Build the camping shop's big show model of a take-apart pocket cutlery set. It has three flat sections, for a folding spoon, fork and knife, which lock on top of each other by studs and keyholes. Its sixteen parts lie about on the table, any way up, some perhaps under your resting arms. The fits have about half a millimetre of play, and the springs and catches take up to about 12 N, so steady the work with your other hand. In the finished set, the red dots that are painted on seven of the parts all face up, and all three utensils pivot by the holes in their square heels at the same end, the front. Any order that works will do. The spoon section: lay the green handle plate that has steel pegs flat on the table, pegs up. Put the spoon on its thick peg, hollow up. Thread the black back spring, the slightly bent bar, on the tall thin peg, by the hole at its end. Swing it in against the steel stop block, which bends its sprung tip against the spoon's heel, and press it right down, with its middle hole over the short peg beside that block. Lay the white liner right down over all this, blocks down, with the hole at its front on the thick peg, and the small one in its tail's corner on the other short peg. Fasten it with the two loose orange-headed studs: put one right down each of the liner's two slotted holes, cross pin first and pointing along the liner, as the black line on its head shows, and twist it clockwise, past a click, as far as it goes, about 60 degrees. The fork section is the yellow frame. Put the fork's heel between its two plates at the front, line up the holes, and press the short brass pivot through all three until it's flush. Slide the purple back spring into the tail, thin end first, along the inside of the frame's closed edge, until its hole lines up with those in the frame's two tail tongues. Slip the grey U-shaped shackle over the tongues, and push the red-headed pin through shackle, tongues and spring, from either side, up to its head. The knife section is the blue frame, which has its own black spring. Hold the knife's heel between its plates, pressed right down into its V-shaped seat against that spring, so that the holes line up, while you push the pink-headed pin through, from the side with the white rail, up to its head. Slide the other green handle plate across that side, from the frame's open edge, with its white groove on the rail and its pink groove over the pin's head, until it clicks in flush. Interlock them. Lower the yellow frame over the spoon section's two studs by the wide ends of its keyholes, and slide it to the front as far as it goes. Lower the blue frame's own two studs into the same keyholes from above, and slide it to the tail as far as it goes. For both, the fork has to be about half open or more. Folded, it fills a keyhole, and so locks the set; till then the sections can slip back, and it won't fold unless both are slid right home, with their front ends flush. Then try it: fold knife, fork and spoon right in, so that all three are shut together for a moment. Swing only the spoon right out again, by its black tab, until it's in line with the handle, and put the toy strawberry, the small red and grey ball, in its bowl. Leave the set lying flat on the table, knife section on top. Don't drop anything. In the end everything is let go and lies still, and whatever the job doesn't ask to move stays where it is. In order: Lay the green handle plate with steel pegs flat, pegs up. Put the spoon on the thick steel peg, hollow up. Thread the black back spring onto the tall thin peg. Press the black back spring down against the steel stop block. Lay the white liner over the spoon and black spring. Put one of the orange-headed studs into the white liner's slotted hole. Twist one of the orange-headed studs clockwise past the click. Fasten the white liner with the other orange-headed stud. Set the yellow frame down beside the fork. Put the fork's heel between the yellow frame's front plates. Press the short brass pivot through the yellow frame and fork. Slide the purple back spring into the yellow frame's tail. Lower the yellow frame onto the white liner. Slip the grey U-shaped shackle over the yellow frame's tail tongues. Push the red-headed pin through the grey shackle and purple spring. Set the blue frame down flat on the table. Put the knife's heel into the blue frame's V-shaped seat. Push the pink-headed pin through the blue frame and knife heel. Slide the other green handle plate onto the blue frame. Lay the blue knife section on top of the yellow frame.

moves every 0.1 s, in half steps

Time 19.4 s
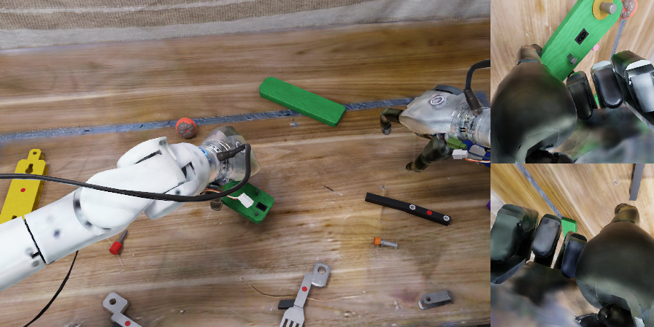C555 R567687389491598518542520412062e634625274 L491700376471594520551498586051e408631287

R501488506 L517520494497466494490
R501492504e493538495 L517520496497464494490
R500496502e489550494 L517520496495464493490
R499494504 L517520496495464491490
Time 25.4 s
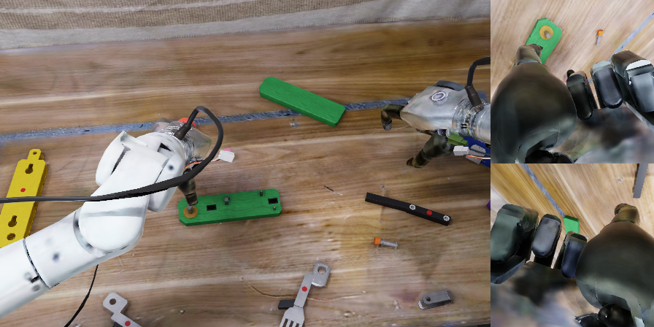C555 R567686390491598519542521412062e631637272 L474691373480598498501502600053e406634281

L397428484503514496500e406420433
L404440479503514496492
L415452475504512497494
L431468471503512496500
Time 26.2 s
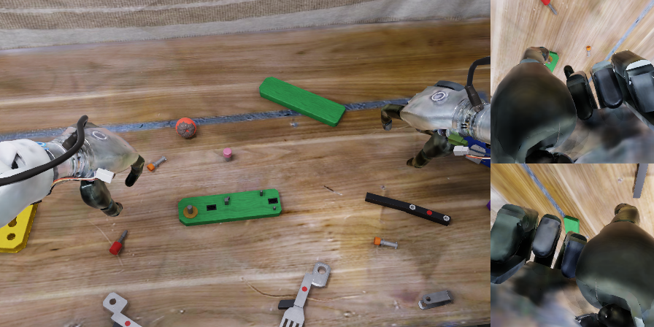C555 R567686390491598519542521412062e631637272 L451679358490599502524500597032e385610254

L452512433499518496495
L456516436497516496500
L474530434497514496500
L490546424497516494500e507524434
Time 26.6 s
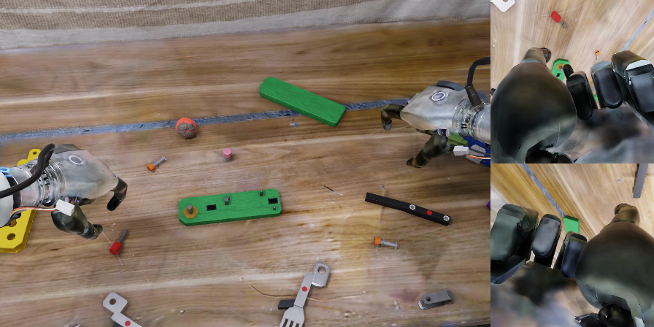C555 R567686390491598519542521412062e631637272 L446680350492600503532500595028e384606244

L498552421497516494500e506520440
L508562420497516494500e508532442
L514566421495514493500
L519564430493510493500
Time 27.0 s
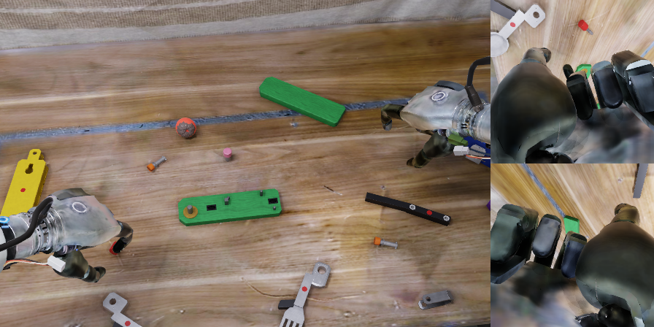C555 R567686390491598519542521412062e631637272 L447690337495600502543500590028e385611235

L523556445497508494500e514562457
L527554449499508496500e518576456
L530548456499504494500
L522526473499502494500
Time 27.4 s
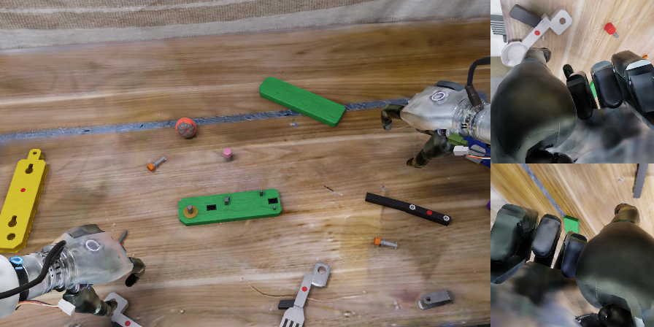C555 R567686390491598519542521412062e631637272 L452700327498600501547500588028e388622228

L518524474499504496500e517544478
L515524478e519548476
L516522482499502496500
L514518484
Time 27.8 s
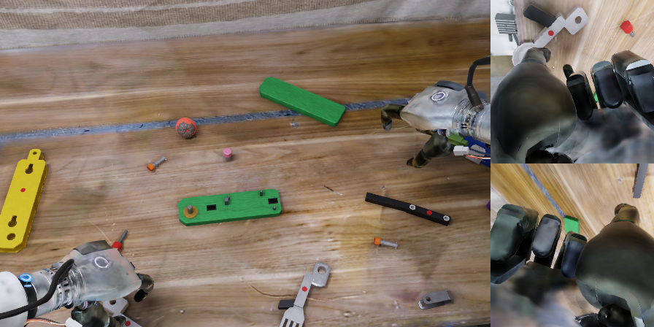C555 R567686390491598519542521412062e631637272 L454705323499600501550500587028e390628224

L510516485500504498500
L508514487e510520487
L508514487e511520489
L505512491
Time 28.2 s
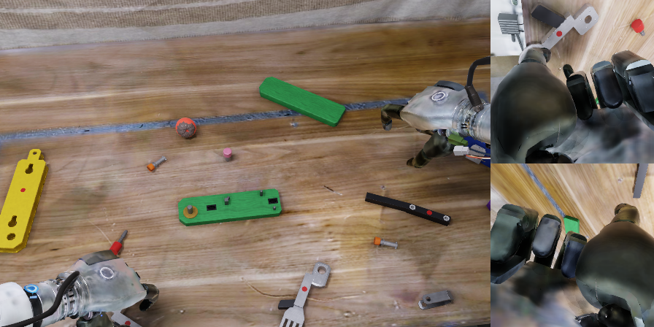C555 R567686390491598519542521412062e631637272 L456707321500600501551499586028e391630222

L505510491498502498500
L507510491
L503508494
hold
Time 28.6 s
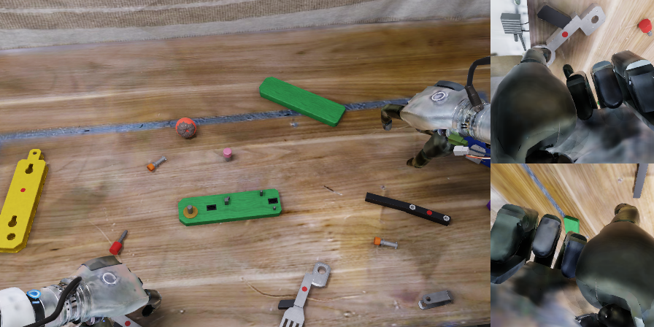C555 R567686390491598519542521412062e631637272 L457709320500600500552499585028e392631222

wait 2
L500520500
L498538500
L500546500
L500546502
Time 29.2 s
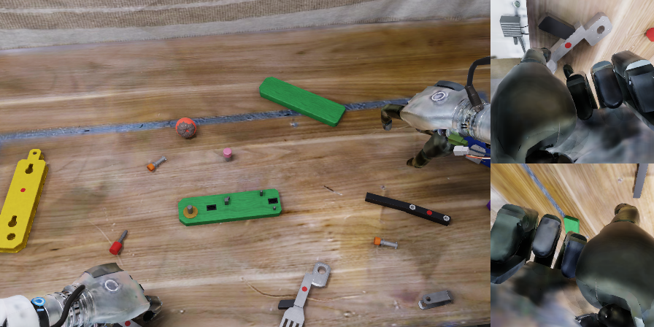C555 R567686390491598519542521412062e631637272 L456715319500600500552500585028e393633223

L502528502
L502518500
L502514502
L502510502500500500473
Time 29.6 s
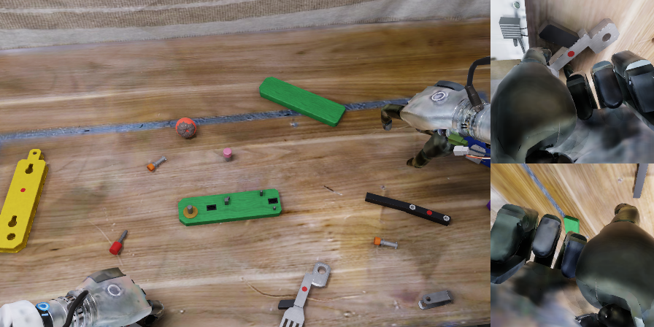C555 R567686390491598519542521412062e631637272 L456719320500600501552499585021e394635223

L502506502500500500473
L500502500500500500489
L498502500500500500489
L498502500500500500489
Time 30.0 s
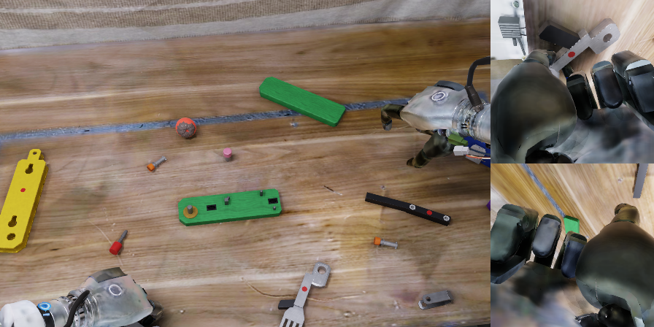C555 R567686390491598519542521412062e631637272 L457720320501600501552499585014e394635223

L498474500
L498446498
L500454502
L497482504
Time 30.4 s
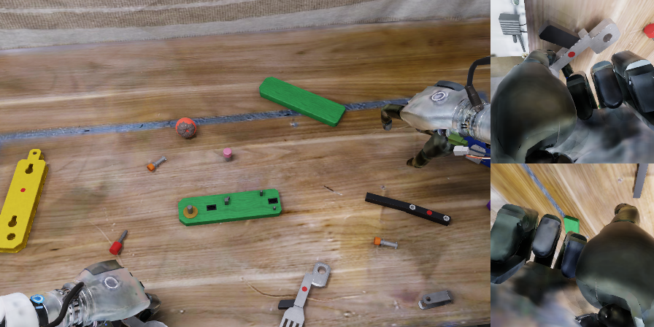C555 R567686390491598519542521412062e631637273 L457713320501600501552499585014e392633223

hold
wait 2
R471504504504490499500 L506496515500510500490
R440508508508482497500 L512492530500520500490
R429512507508480497500 L511486542502524500490
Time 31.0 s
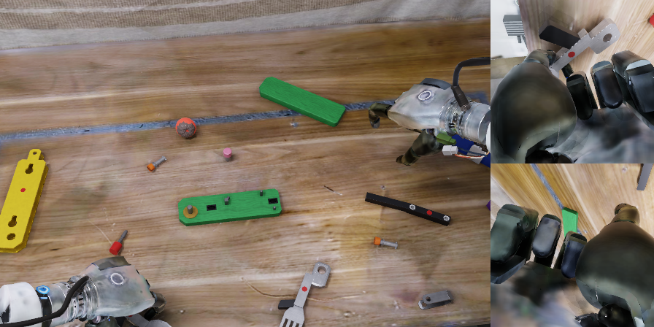C555 R561686391492597522549524416062e629638276 L458713322501600500560500580014e392634229

R425514504508480497500 L510484550502524500490
R423514506508480497500 L514484550502524500490
R423512506508480497500 L516484550504522501490
R425512506508480497500 L516484550504524499490
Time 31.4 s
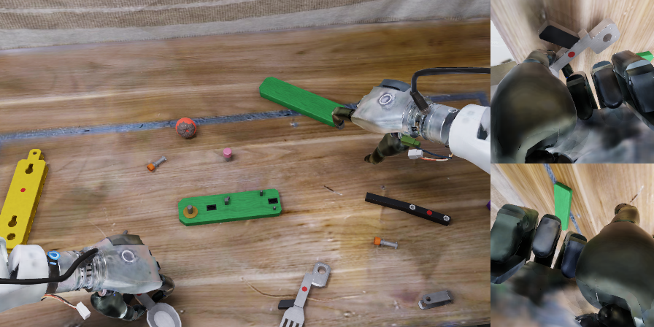C555 R547688393491596528560527425062e625642282 L461711329501600500572500569014e394637243

R424512508508480497500 L516486548502524498490
R427512506508480499500 L516484550502522498490
R427512506508480497500 L518482551502524500490
R424512508508480497500 L518484551502526500490
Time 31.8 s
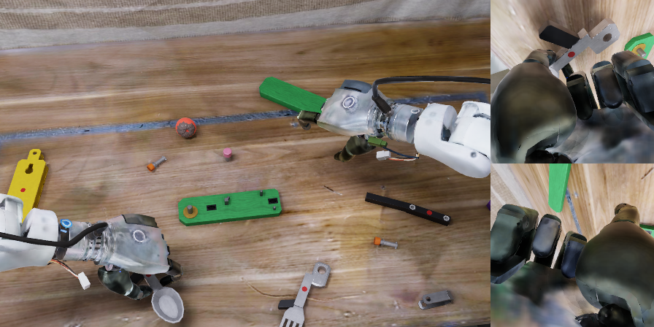C555 R533690395489594533570531436062e620645289 L463710336500600500583500556014e398640259

R424510508508480497500 L519484551502524498490
R426512508508480497500 L522482549502522498490
R426512508508480497500 L522482547502524498490e526468592
R427512506508480497500 L522480547502524498490e526458592
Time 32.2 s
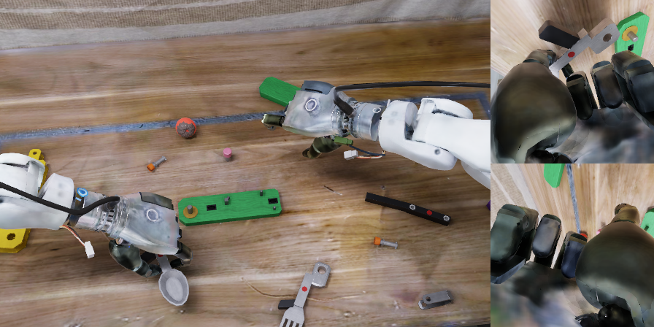C555 R519691397487592538579533449062e612648297 L467708344501600500591499541014e404637275

R427512506508480497500 L516480546500524500490
R425512506508480497500 L518482547500526500490
R429512507508480497500 L524480546500524498490
R429512507509480495500 L519480543502524500490
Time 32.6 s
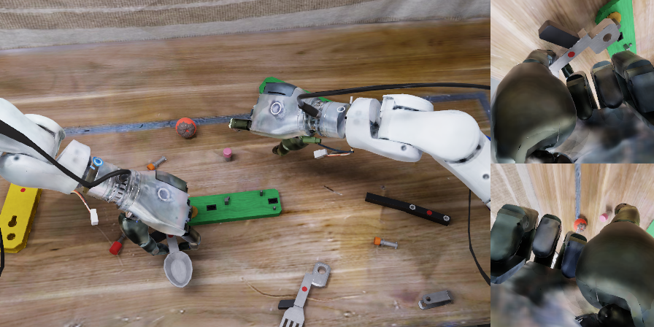C555 R505693399484589542586534462062e604650304 L470706351502600500597498525014e411628292

R426512508509480495500 L515486540502524502490
R427510506508480497500 L517488537500522500490
R429512507508480497500 L517504526500514500490e542454550
R428512509509480495500 L510524515502508502490e530470532
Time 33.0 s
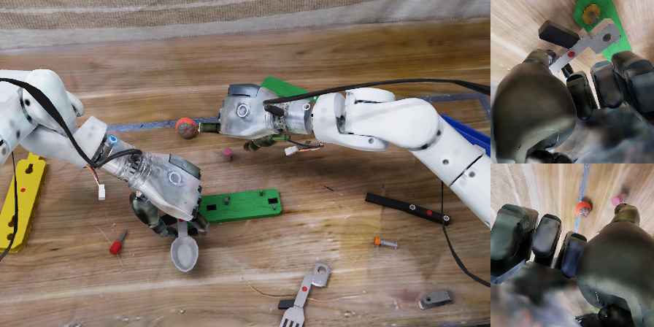C555 R491695401480587546591534477062e595649312 L473706357503600500599497514014e419620303

R429512507508480497500 L493538505499506504490
R429512507508480497500 L494524501
R430514507509480495500 L502506502
R433512505509482495500 L503496504
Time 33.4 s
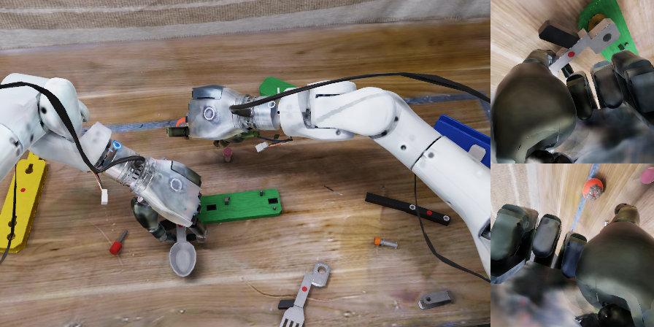C555 R477696403475584549594533492062e585646318 L472711357501600499599499512014e422618305

R459508505504490497500 L501496504e497484506
R469510504502492498500 L502496502e497480506
R467508506504490499500 L492500503
R464506501504490499500 L490502503
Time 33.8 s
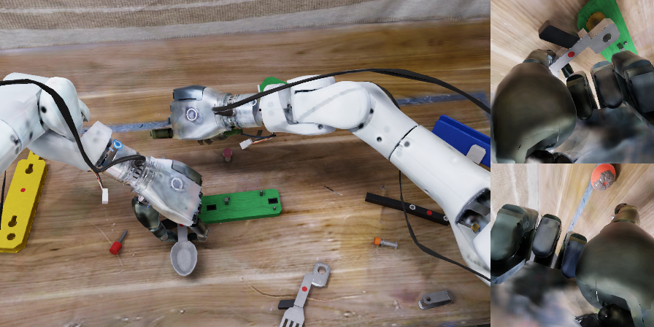C555 R470697404473583549595532500062e578643322 L472710357501600499599499512014e422616306

R471506502504492499500
R478506501502494498500
R480506499502496498500 L502496502
R482504500502496498500 Le497484504
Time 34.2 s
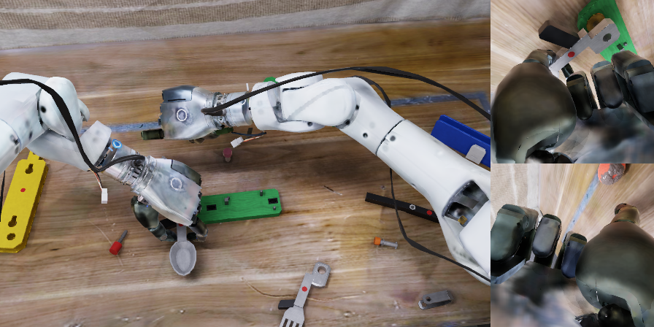C555 R467698405472582550595531503062e574642324 L472710357501600499599499512014e422616306

R482504500502496498500 Le497484504
R480502499502494498500 L490502501
R482502500 L496502499
R490502499
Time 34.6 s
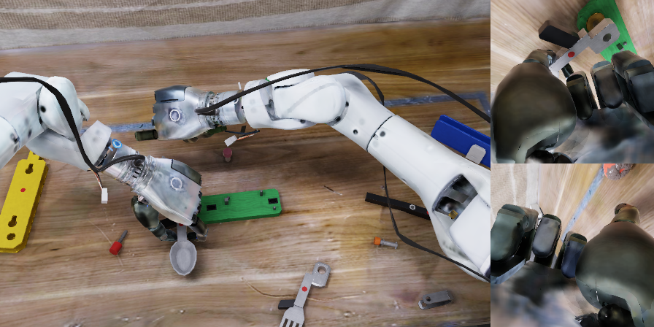C555 R464698405471581550595530506062e571640325 L472710357501600500599499512014e422614306

R496504497
R496502497
R496502497
R496502497
R497502496
R495502495
R496500497
R496502497
R496502497
R496500497
R496500497
R496500497
R496500497 L500502500
R496500497 L498504498
R496500497 L499504496
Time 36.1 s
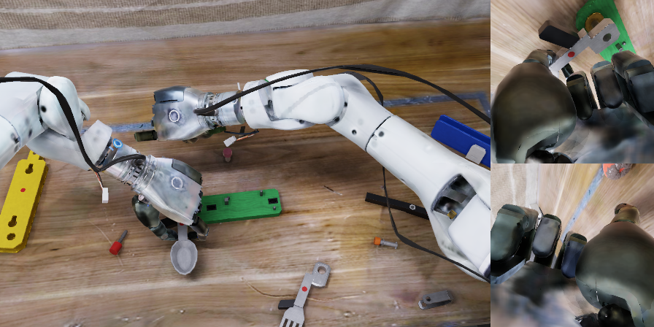C555 R463698405471582550595529506062e571640325 L472710358501600500599499512014e422614306

L497506496
L497508496
L499508496
L497510496e498492502
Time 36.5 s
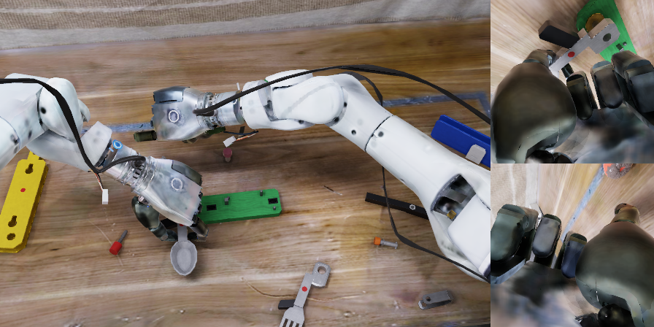C555 R463698405471582550595530507062e571640325 L473711358502600500599498512014e422614306

L497510496e498492502
L492508497
L492504497
L494504497
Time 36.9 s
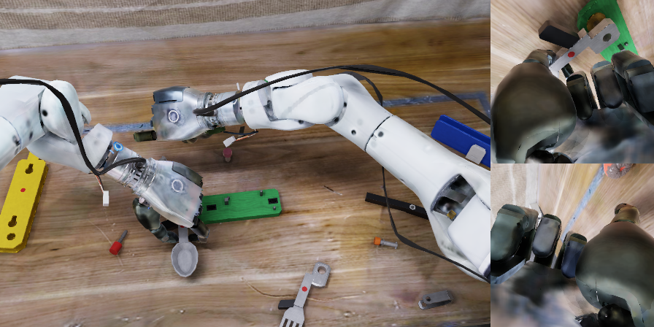C555 R463698405471582550595530507062e571640325 L473711357502600500599498512014e422613307

L494504497
L496504497
L496504497
L496504497
L496504497
L496504497
L496504497
L496504497
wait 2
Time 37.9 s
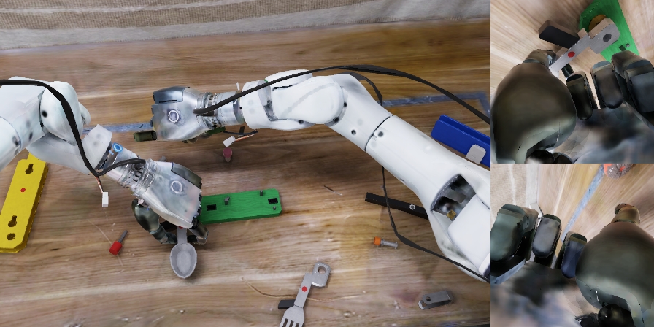C555 R463698405471582550595530507062e571640325 L472712357501600500599499512014e422614307

hold
L500508500
L500514500
L500520500
L502520500
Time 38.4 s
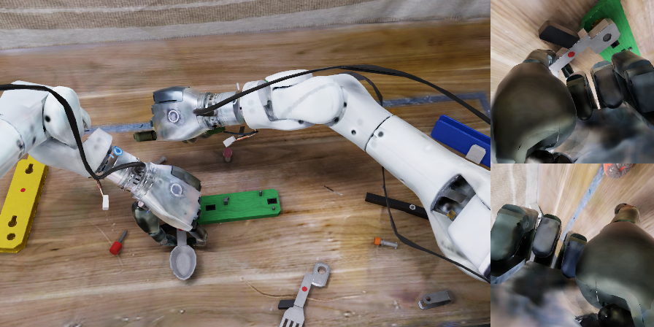C555 R463698405471582550595530507062e571640325 L472715357501600500599499512014e423615307

L502512500500500500516
L504504499500500500516
L502500500500500500513
hold
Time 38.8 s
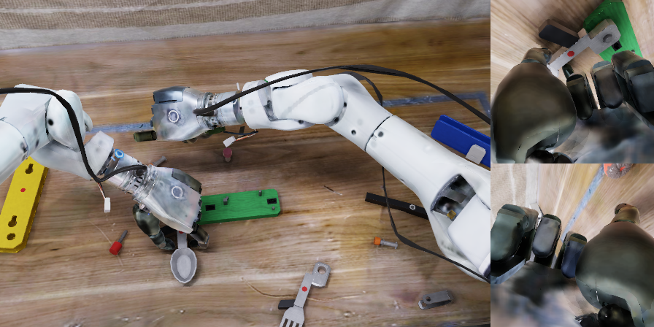C555 R463698405471582550595530507062e571640325 L472716357501600500599499512025e424616307

hold
hold
hold
L502464500
L500430500
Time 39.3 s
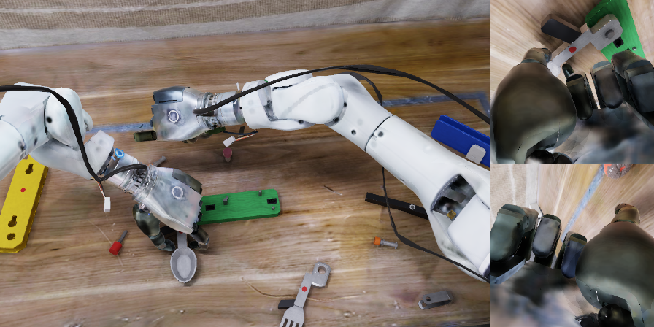C555 R463698405471582550595530507062e571640325 L472713356501600498599500512025e423615307

L501438508
L499470510
L498496502
hold
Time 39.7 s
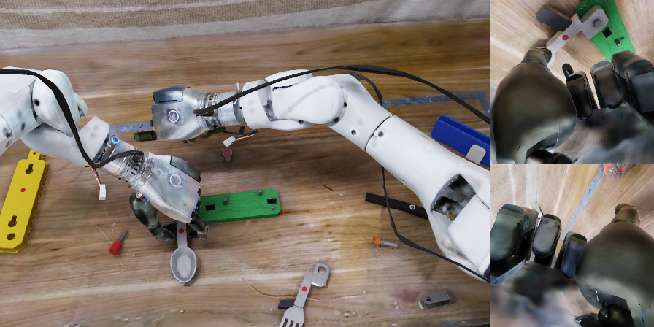C555 R463698405471582550595530507062e572641324 L472707357501600500599499512025e419611305

hold
R529502492496512503500 L473488507502486498500
R559506484489524509500 L446478513504472497500
R556508487491520507500 L442482514504474497500
R550502486491520507492 L442482513503474496500
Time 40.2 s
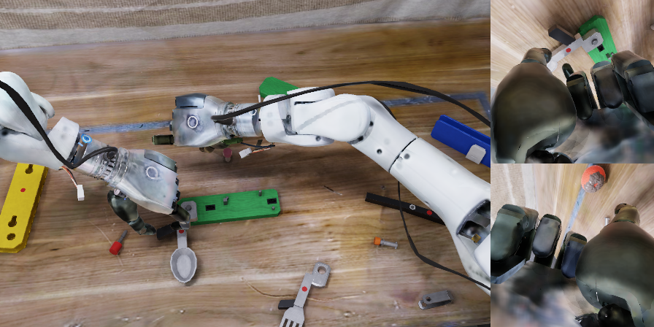C555 R472700402475584549594533493062e581647319 L464704359503600502596497526025e410610300

R555492483490524511492 L442478513503468496500
R556502491493520507500 L446484511504474499500
R554502487491520507500 L440484508504474499500e451482455
R559496484489526511500 L442478511505470495500e452480449
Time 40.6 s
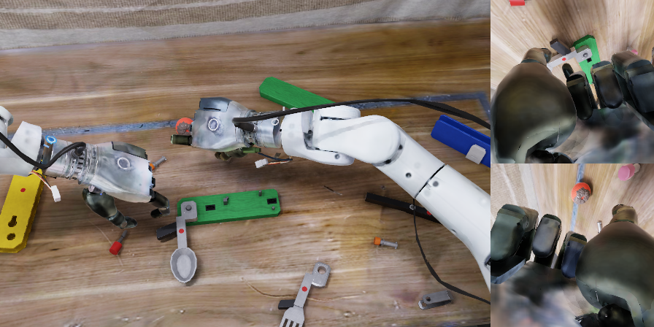C555 R482700399478586547590537476056e590653311 L455700362506600505589492544025e401609291

R558502491491522507500 L438484510502476500500
R552504485491520507491 L438484508502474500500
R560496486491526509491 L442476513504470497500
R558502489491522505500 L444482511504474499500
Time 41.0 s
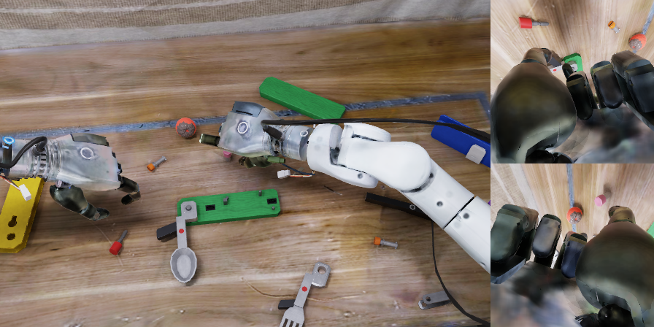C555 R493701397481588544583538460047e597657302 L445696364506599508580490559025e394606283

R554502485491520507500 L443486507502474498500
R562498486491526509500 L442478511503470496500
R558504491491522507500 L446484509502474498500
R552502487491520507491e533502462 L444484509502474498500
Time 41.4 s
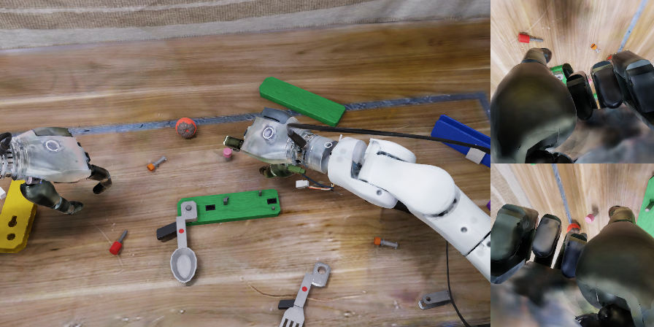C555 R504702394483590540573539444045e604660292 L433692367506599511567488574025e389605274

R566500487489526509491 L442480511505470495500
R558504489491522505500 L446484509504476497500
R552502485491520507500 L445484505502474498500
R563500484491526509500 L442478511503470496500
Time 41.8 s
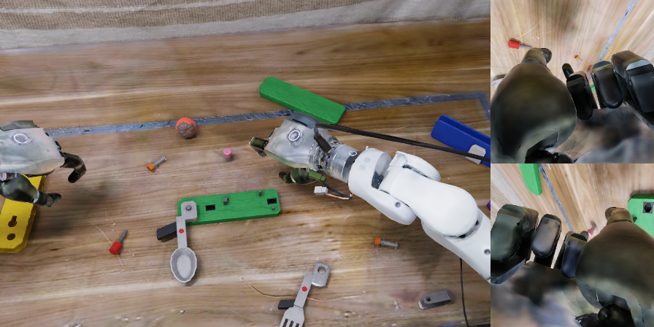C555 R515703391484592536561538430038e609661284 L423688370507599515551484584025e386603266

R558502489491522505500 L449482507502476498500
R554502487491520505492 L474494501500488500500
R564498488491526509492
R558504489491522507500
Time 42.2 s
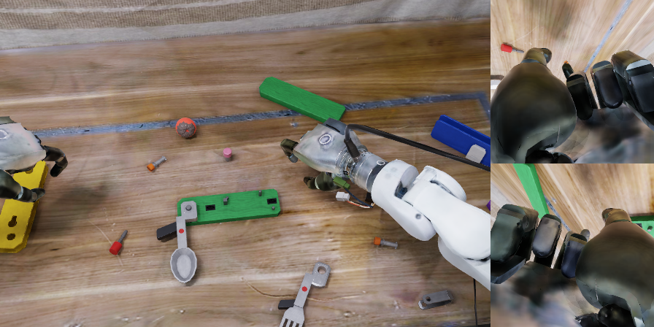C555 R526704388485594532547535419030e613661276 L418686370506598516544483588025e385602262

R554504487491520505500
R566500487489526507500
R556500489491520505500
R556500487491520507494
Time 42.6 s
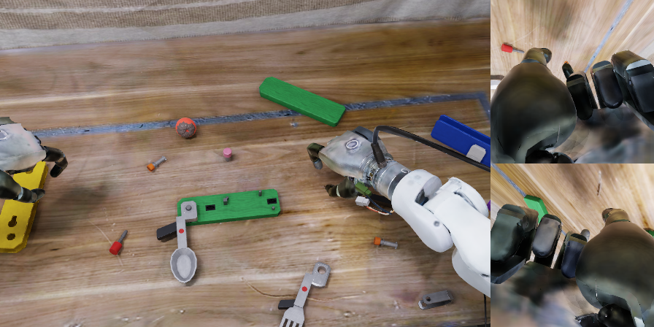C555 R537705385486595527533531411029e615661269 L418687370506599516544483588025e385602262

R566500487491526509494
R558504489491522505500
R552502487491522505500
R562500486491526509500
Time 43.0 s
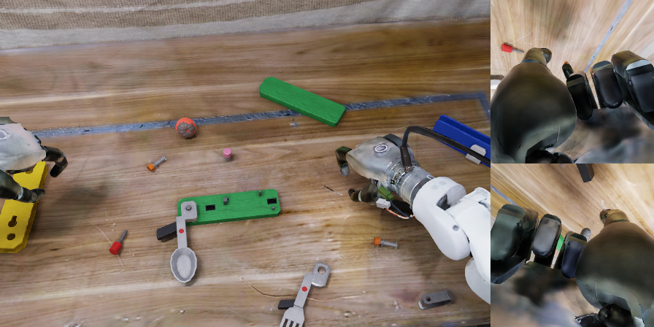C555 R546706383486596524519526405024e616662263 L418687370506599516544483588025e385602262

R552500489491520507500e511494475
R556500489491520507500e511492477
R566500489491526507500
R556504489491522505500
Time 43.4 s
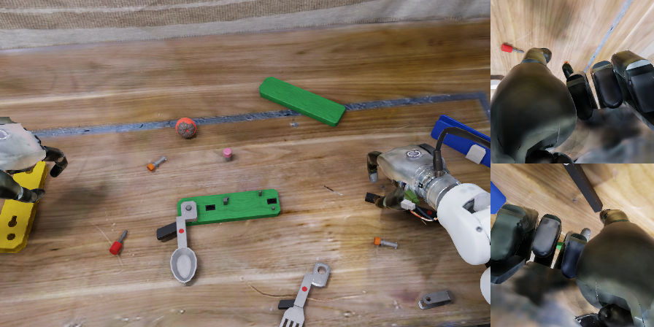C555 R559707380484597519500519402024e618661257 L418686370506599516544483588025e385602262

R552502487491522507500
R562500486489526509500
R556500489491520505500
R552498491493520505500
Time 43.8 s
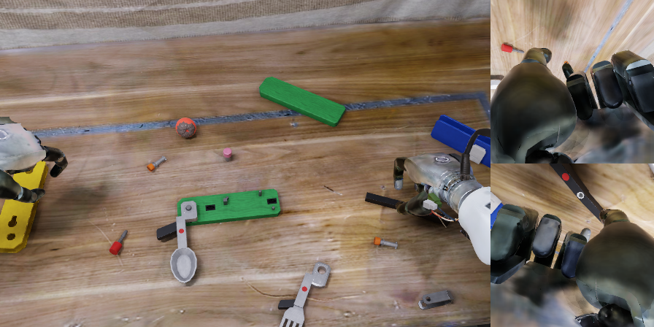C555 R569708377482597514485512402024e618661253 L418686370506599516544483588025e385602262

R554500489493522507500
R554502489491522507500
R533498496496512503500
R525496497498510502500
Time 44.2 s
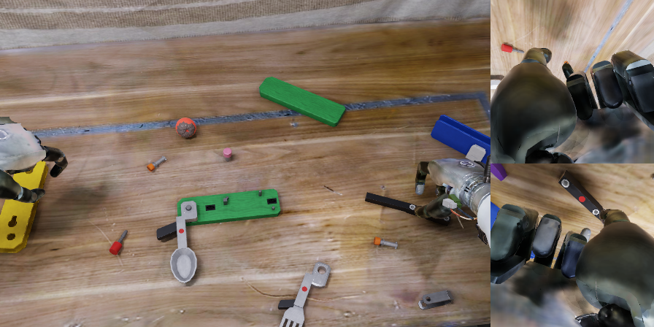C555 R577709375480597512473506404024e617662250 L418686370506599516544483588025e385602262

R525500493496510503500
R529500496496510503500
R527498497498508502500
R523500497498508502500
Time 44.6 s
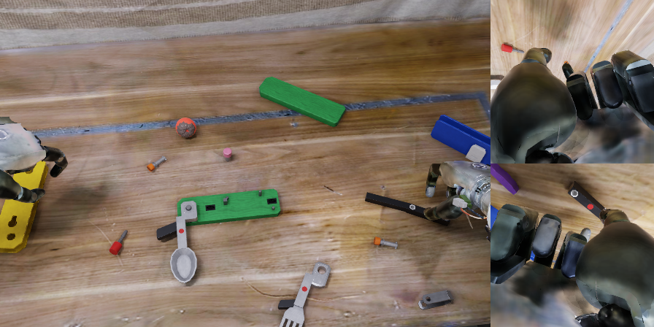C555 R582709374479597511467503406024e617662250 L418686370506599516544483588025e385602262

R519500496498508502500
R516500498498506502500
R516498498498506502500
R516500498498506502500
